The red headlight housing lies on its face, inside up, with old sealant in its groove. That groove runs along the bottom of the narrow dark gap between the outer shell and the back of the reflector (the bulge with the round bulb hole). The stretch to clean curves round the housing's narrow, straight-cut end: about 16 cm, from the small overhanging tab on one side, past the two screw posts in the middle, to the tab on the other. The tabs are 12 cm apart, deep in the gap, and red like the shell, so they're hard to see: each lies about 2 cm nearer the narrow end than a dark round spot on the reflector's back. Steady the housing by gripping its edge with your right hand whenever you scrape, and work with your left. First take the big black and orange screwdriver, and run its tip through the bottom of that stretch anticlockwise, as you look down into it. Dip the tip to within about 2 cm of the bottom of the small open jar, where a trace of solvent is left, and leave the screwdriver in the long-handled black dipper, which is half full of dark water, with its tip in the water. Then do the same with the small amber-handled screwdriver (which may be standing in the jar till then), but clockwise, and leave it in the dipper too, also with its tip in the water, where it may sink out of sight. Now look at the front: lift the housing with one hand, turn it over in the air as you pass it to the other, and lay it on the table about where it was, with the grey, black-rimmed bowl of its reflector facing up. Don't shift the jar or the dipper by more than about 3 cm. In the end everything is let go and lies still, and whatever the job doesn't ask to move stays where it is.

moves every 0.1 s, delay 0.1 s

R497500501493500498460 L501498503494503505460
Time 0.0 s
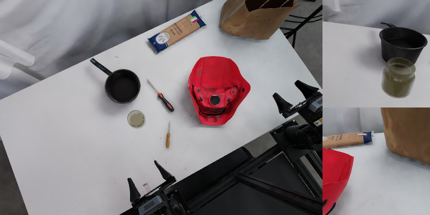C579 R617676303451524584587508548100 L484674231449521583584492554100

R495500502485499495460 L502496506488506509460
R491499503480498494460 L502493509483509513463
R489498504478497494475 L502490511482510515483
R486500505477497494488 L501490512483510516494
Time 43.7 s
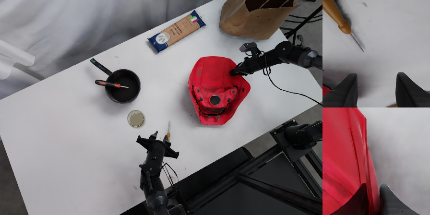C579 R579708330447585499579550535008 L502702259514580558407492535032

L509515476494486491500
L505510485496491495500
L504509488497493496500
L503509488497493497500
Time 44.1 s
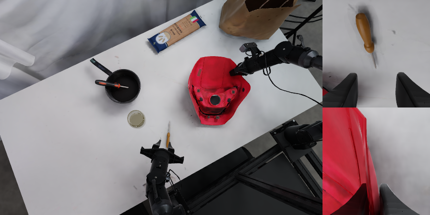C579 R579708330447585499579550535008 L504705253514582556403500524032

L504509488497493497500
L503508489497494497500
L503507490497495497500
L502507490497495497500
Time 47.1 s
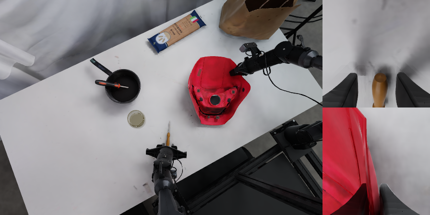C579 R579708330447585499579550535008 L508721251513592537401510510032

L499503508
L499503505
L499503502
L499503501
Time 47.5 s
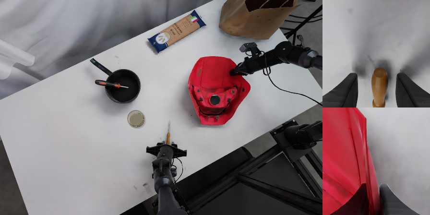C579 R579708330447585499579550535008 L509721253513591539401509511032

L499503500
L499503501
L499503500
L499503500
L499503500
L499502500
L498501500
L498501500
L498501500
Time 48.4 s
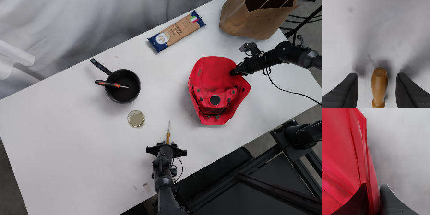C579 R579708330447585499579550535008 L508721253513591539401510510032

L499501500499500500467
L499501500500500500467
L499501501500500499482
L499501501500500499487
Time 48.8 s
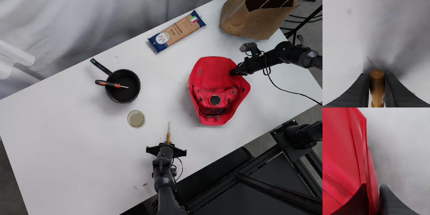C579 R579708330447585499579550535008 L508722253513591538401509511013

L500500500500500499487
L500500500500500500487
L499488500505505503490
L499476499511510507490
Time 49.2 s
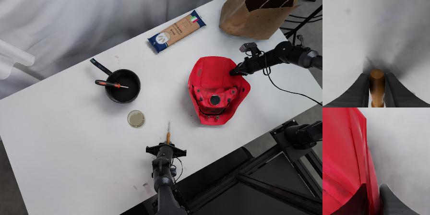C579 R579708330447585499579550535008 L508722253513591539401509511013

L499468499514515510490
L501468499514517511490
L504475502511519512490
L507482505509521512490
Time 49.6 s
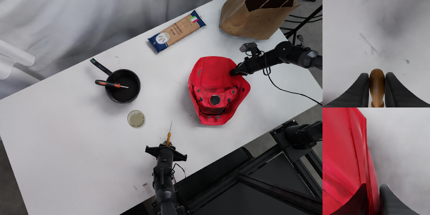C579 R579708330447585499579550535008 L507712253510586549404495527013

L508486507507522512490
L509487509507523513490
L509486511507523513490
L508484514508523514490
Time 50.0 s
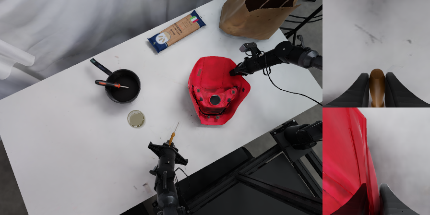C579 R579708330447585499579550535008 L510711254511586550413484546013

L507483515509523514490
L507482515509523514490
L508482515509522514490
L509482515509522514490
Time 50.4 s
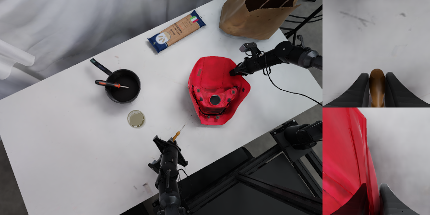C579 R579708330447585499579550535008 L513708257513584552432469566013

L509482514509522514490
L508481514509522514490
L508481515510522515490
L509481515510522515490
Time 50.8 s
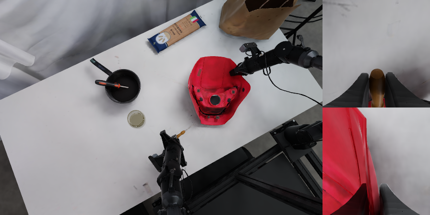C579 R579708330447585499579550535008 L516705259514583553451459577013

L509480514510522515490
L508479515511521515490
L508479515511521515490
L509479515511521515490
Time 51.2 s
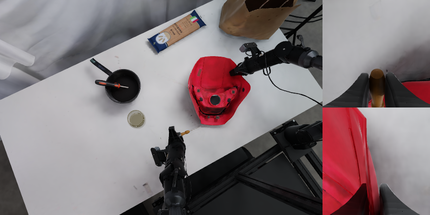C579 R579708330447585499579550535008 L519702262516582555481448583013

L509478515512521515490
L509477515512521515490
L510476515512520515490
L510476515512520515490
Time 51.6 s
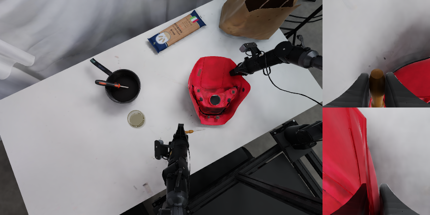C579 R579708330447585499579550535008 L522699264517580557504441581013

L511476514513520515490
L511475514513520515490
L512474514513520515490
L511474514514520515490
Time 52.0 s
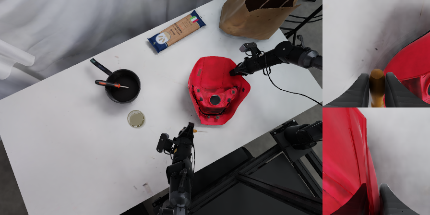C579 R579708330447585499579550535008 L526695267519578560534438571013

L512474513514520515490
L513473513514520515490
L513472513514519515490
L513472513515519515490
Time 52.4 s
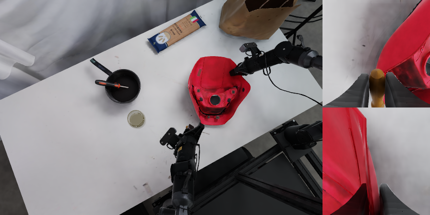C579 R579708330447585499579550535008 L529692268520576562555439557013

L513472512515519515490
L514471512515519514490
L515470512516519514490
L515469512516519514490
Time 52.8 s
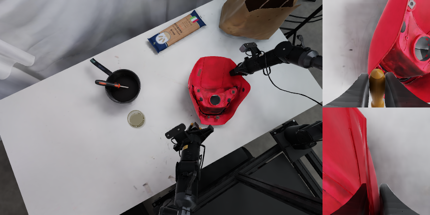C579 R579708330447585499579550535008 L533687270523573565576445535013

L515469511516519515490
L516468510516519515490
L516468509517519514490
L516468509517518514490
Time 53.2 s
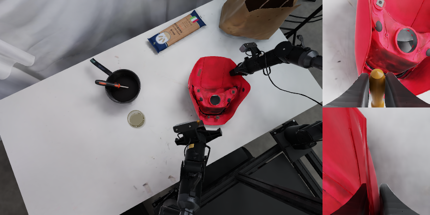C579 R579708330447585499579550535008 L537683272525570567588455514013

L517467508517518514490
L518466508517517513490
L517466508518517513490
L518466507518518513490
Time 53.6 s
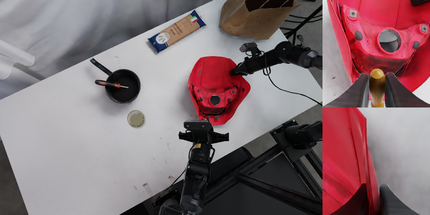C579 R579708330447585499579550535008 L542677273528565570595471488013

L518465506518518514490
L519464506518517514490
L518464505519517513490
L518464503518516513490
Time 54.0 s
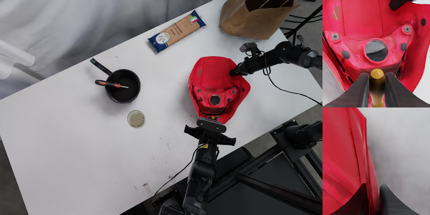C579 R579708330447585499579550535008 L547672274532561573594491466013

L514469503514511507490
L509475503510506502490
L505480502507503499490
L504481502506502498490
